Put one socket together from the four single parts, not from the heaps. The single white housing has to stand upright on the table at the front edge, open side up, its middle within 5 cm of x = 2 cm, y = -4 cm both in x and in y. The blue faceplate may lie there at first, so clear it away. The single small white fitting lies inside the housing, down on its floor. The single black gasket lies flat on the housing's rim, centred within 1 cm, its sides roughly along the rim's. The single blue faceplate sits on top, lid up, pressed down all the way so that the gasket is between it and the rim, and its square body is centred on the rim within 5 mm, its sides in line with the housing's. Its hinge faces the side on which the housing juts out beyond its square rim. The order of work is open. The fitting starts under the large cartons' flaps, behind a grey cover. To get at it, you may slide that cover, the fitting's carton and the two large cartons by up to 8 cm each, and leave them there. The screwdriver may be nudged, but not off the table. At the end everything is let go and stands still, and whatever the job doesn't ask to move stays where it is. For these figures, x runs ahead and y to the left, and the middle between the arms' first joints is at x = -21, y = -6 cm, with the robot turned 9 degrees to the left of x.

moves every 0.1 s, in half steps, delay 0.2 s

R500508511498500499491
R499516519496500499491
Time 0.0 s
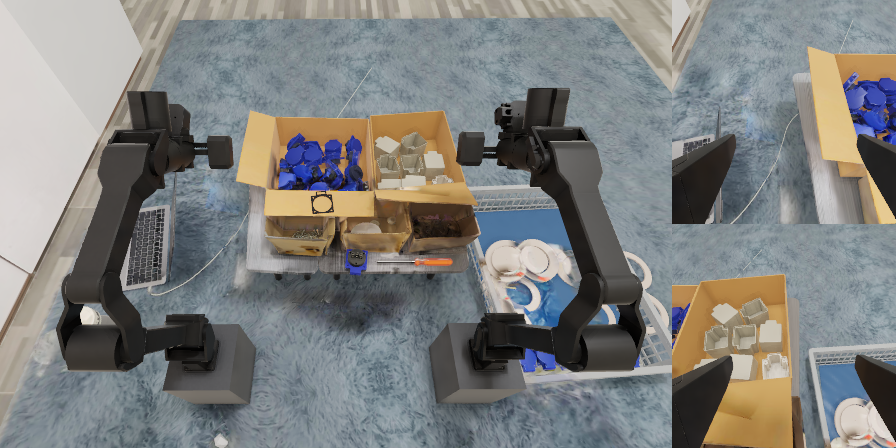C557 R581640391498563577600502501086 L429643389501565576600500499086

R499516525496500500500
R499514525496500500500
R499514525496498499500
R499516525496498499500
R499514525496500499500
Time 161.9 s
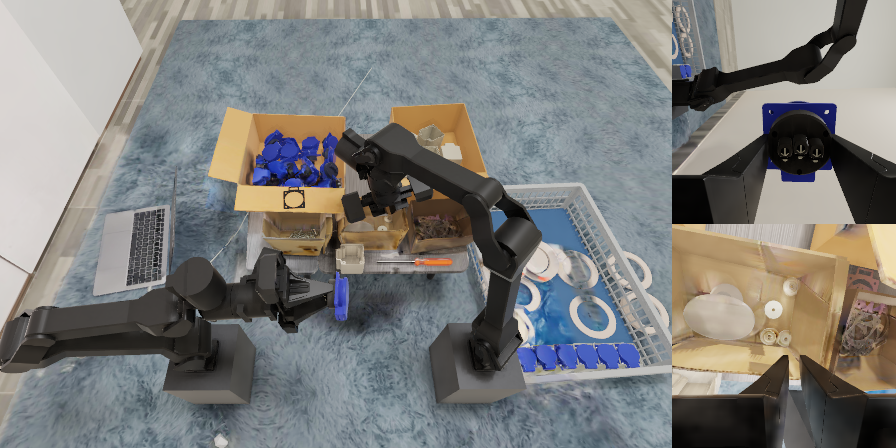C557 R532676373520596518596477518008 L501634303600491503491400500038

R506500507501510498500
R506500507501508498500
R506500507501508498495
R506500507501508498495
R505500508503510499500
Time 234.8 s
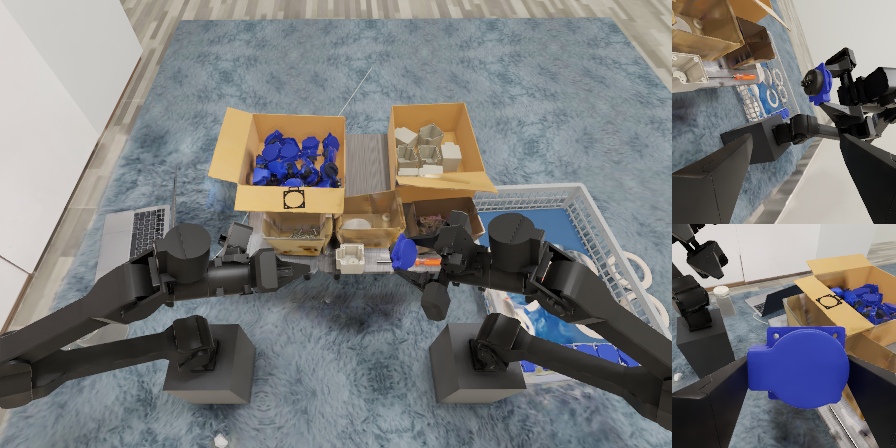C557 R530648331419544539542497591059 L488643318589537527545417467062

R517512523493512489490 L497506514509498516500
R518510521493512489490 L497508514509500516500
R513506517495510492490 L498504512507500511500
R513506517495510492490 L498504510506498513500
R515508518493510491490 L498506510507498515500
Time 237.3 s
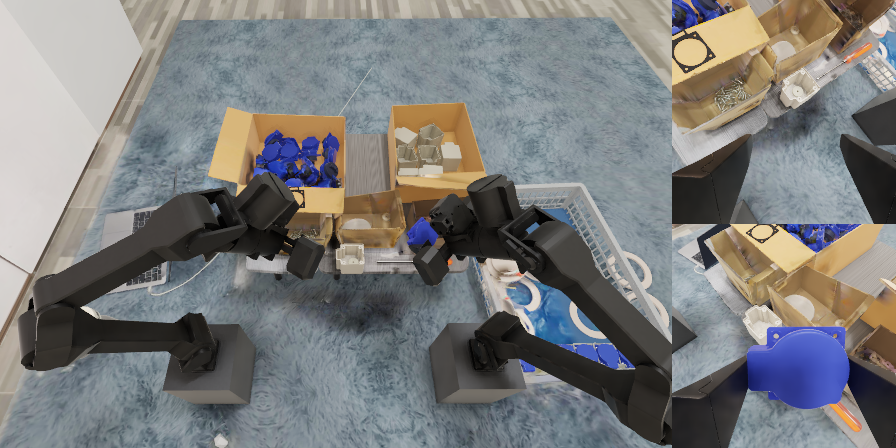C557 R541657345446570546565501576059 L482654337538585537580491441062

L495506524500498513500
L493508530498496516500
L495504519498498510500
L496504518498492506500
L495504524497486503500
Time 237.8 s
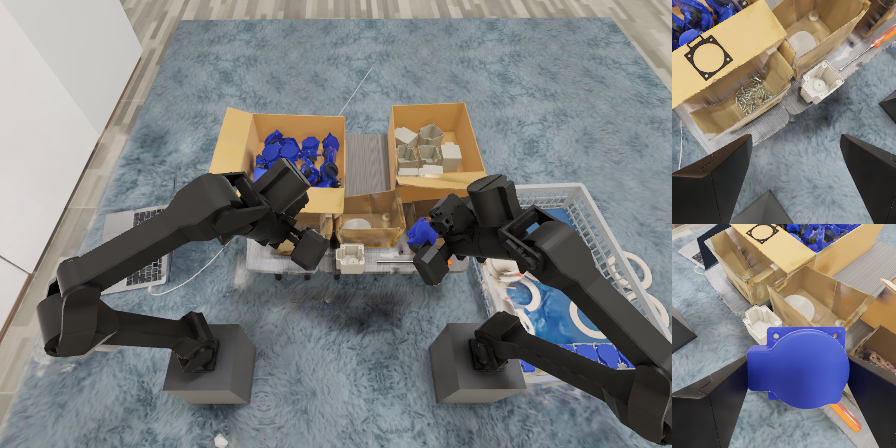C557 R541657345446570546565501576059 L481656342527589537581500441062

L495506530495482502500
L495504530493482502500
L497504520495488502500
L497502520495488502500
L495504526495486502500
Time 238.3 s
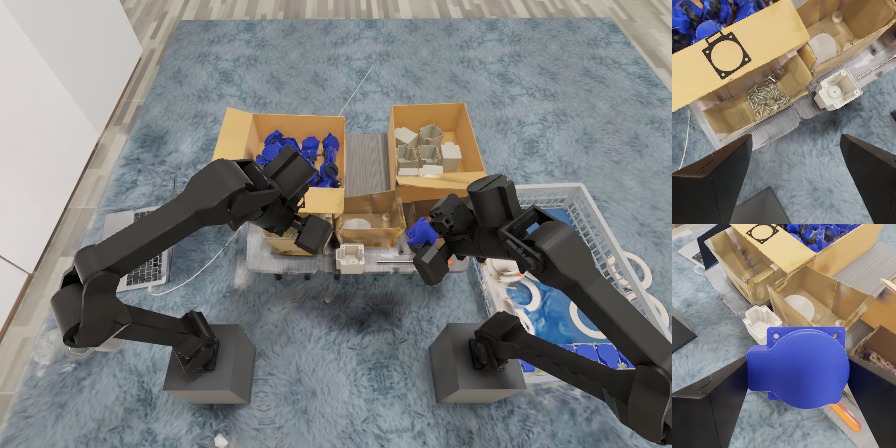C557 R541657345446570546565501576059 L480657348521591536587499451062

L493504530495484502500
L494504528495484502500
L495502526496486500500
L497504526496486500500
L496504528495486502500
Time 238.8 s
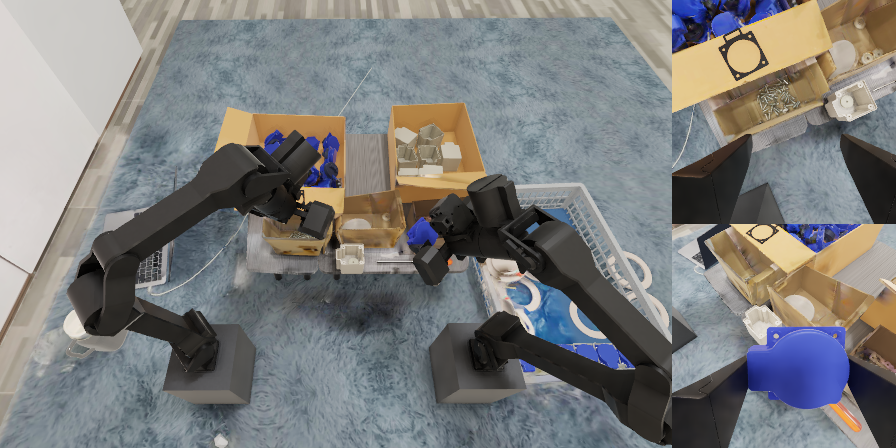C557 R541657345446570546565501576059 L479658354514593534593499463062

L495504530495486502500
L494506528493486502500
L494504528493486502500
L496504528493486502500
L496504528495486502500
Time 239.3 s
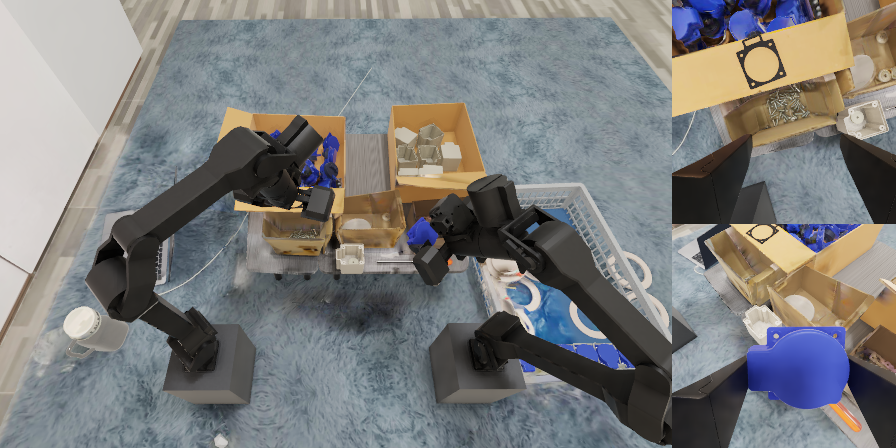C557 R541657345446570546565501576059 L478659361509595531597499474062

L494504528495486502500
L495504526496488500500
L495504524496488500500
L497504520496490500500
L499502515497492501500
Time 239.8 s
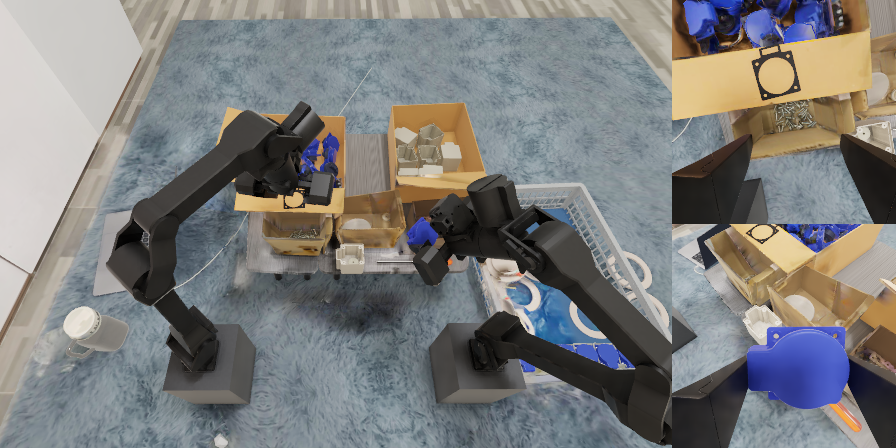C557 R541657345446570546565501576059 L478659368505596527599499485062

L497502514497494501500
L499502515497494501500
L497504514497494501500
L498502512497494501500
L498502512
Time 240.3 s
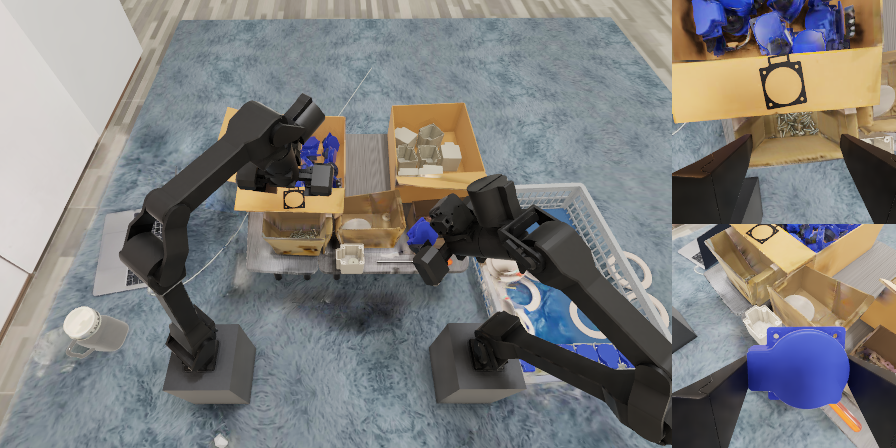C557 R541657345446570546565501576059 L477660372502597525600500491062

L498502512497494501500
L498502510
L498502510498496499500
L499502508498496499500
L498502510497496501500
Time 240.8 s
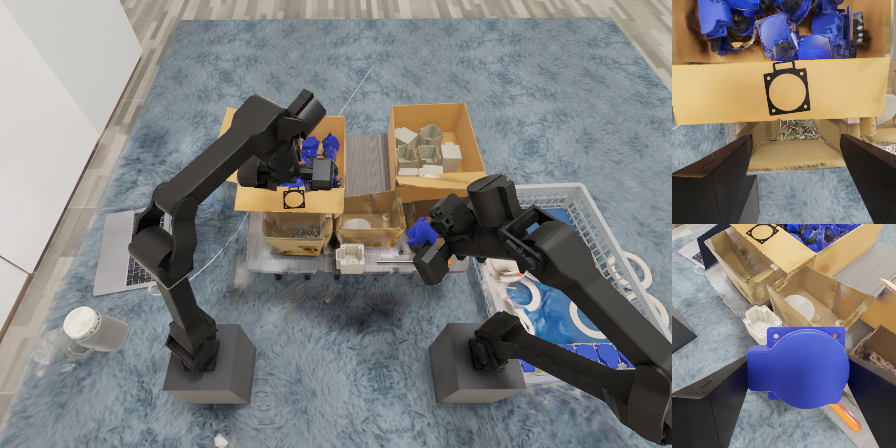C557 R541657345446570546565501576059 L477661374501597523600500496062

L498500510499496502500
L498500510499496502500
L499502508500496500500
L497502509498496499500
L497502509497494501500
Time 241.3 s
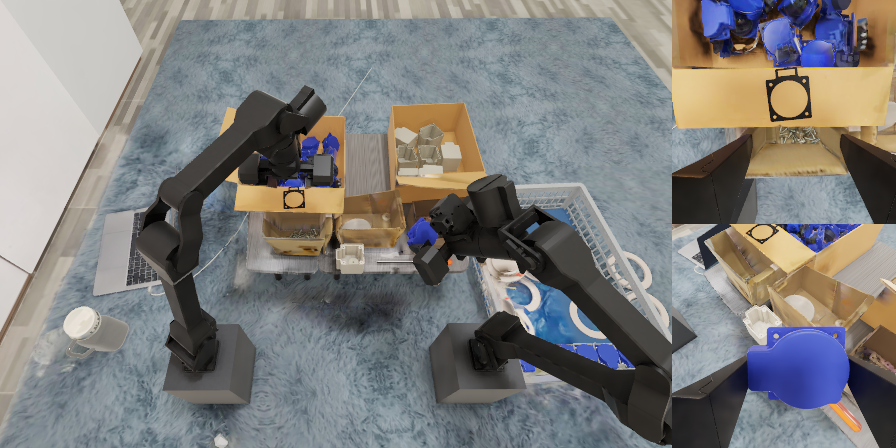C557 R541657345446570546565501576059 L477661376499597522600501499062

L499500508
hold
hold
hold
hold
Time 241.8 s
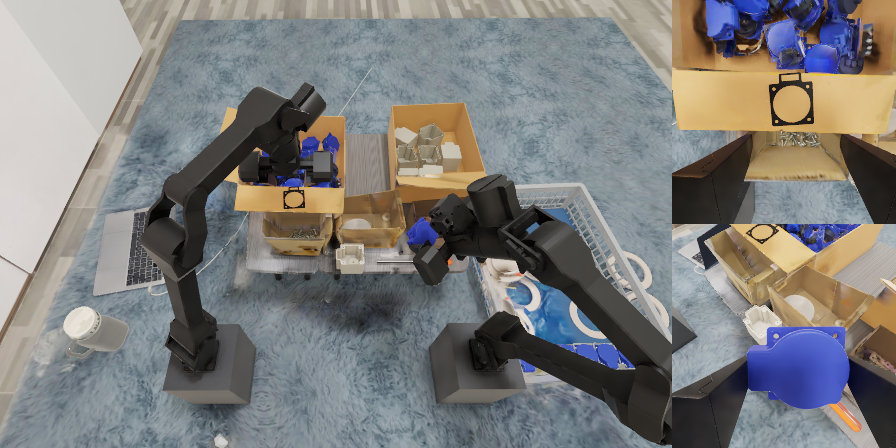C557 R541657345446570546565501576059 L476661378498598521600502502062

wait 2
L499512504496498499500
L499524508492496499500
L501528509489496500500
L501526509489496500500
L501524509492496499500
L501524509492496499500
L500522506492498499500
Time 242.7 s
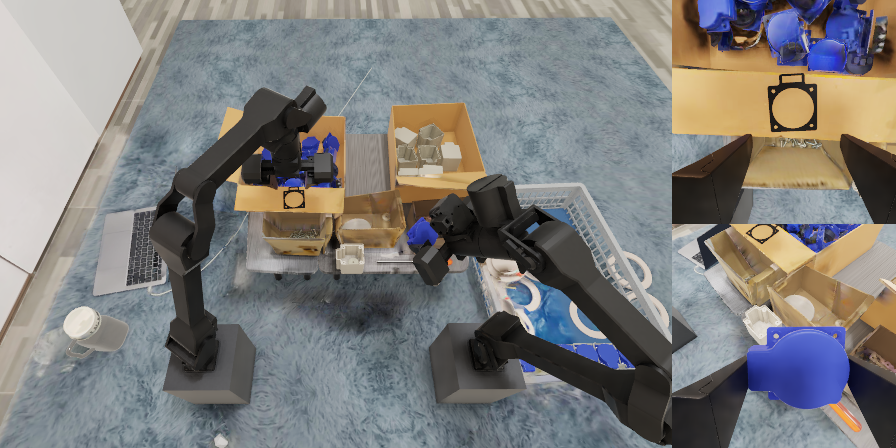C557 R541657345446570546565501576059 L476668380498599513600502505062

L500518506494498500500
L500516504494498500500
L501510503
L501510503
L501512503498498499500
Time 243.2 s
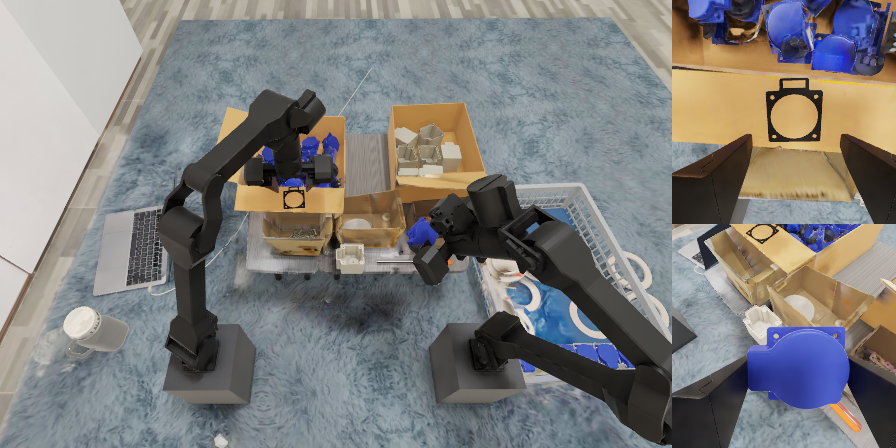C557 R541657345446570546565501576059 L476671381498600508600502507062

L499514502
L499512502
L502512501
L502510501498500499500
L500510500
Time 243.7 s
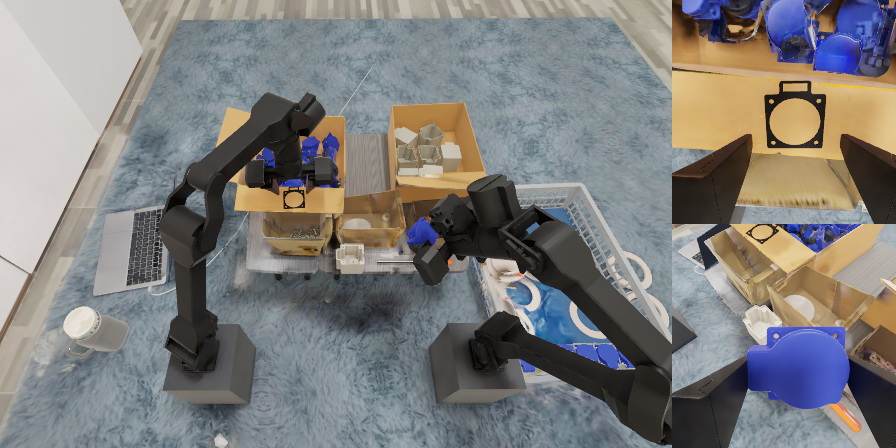C557 R541657345446570546565501576059 L476674382498600508600502507062

L500510500
L502512501497500501500
L499510502
L499510502
L500510500
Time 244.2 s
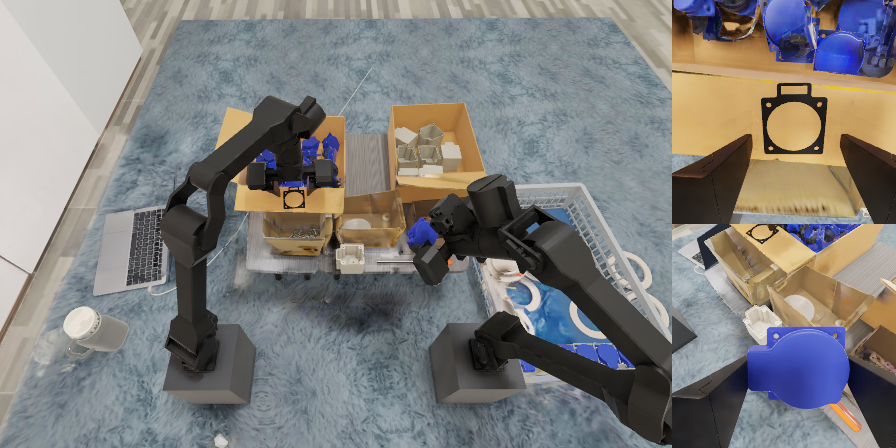C557 R541657345446570546565501576059 L476676382498600506600502508062

L500510500498498499500
L500510500
L500508500
L500504500
hold
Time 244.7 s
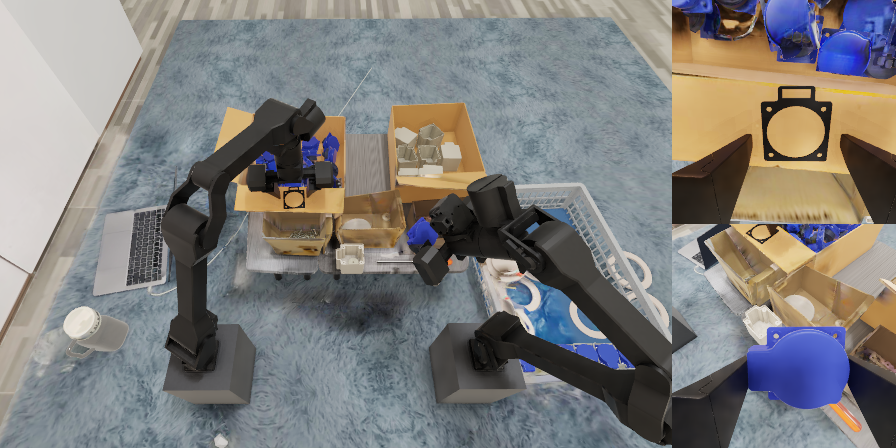C557 R541657345446570546565501576059 L476678383498600505600502508062

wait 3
L500504500
L500508500
L500510500
L500510500499500497500
L500506500
L498504499
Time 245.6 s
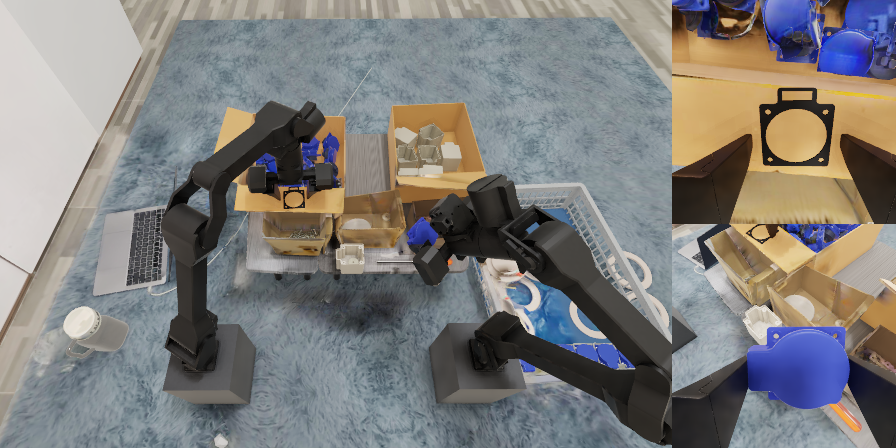C557 R541657345446570546565501576059 L476680383498600505600501509062

L499504497
L500506500
L500508500
L500500500
L500500500
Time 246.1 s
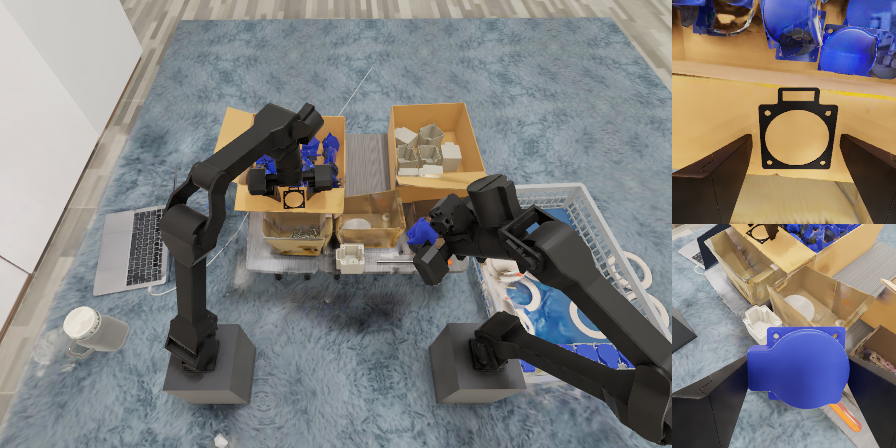C557 R541657345446570546565501576059 L476681382499600505600500509062

hold
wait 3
L500502500
L500502500500500500495
L500502500500500500495
L500502500500500500494
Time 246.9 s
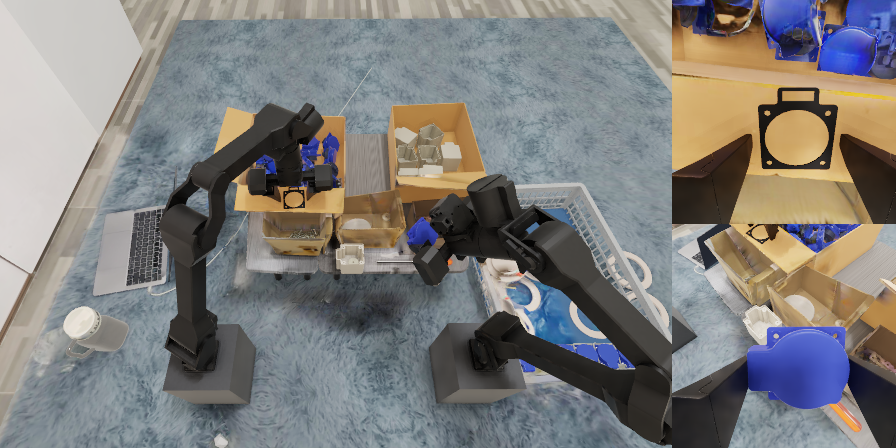C557 R541657345446570546565501576059 L477681383499600505600500509057

L498502499500500500494
L498502499500500500495
L498502499500500500494
L498502499500498500495
L500500500500500500495
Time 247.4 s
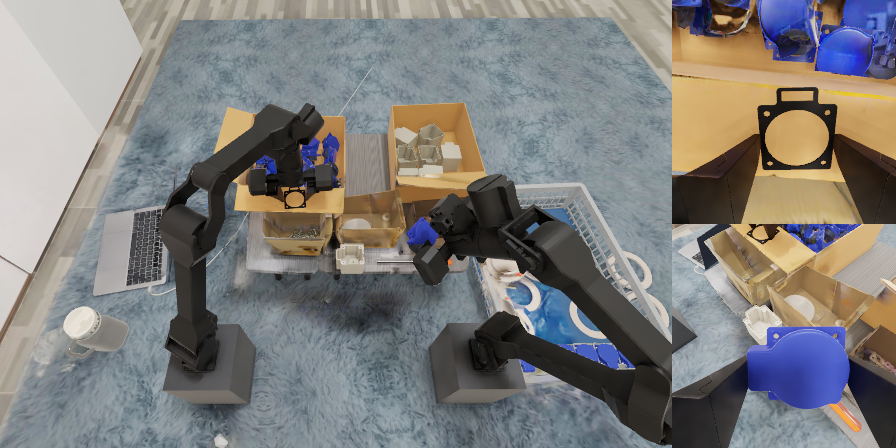C557 R541657345446570546565501576059 L477681383500600505600500509050

L500488500499500502507
L501474498
L505452493
L506438489
L505456491
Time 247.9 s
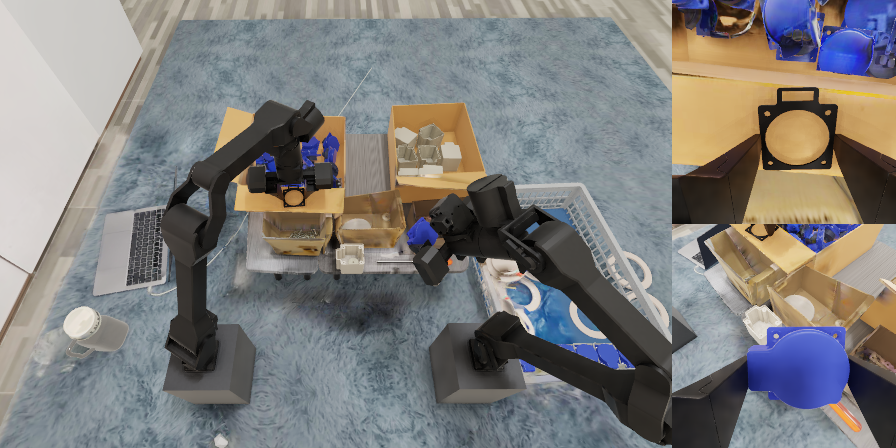C557 R541657345446570546565501576059 L477675382498600505600501509050

L501484496
hold
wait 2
L510498491499490497500
L517496483500480496500
L521496478500476496500
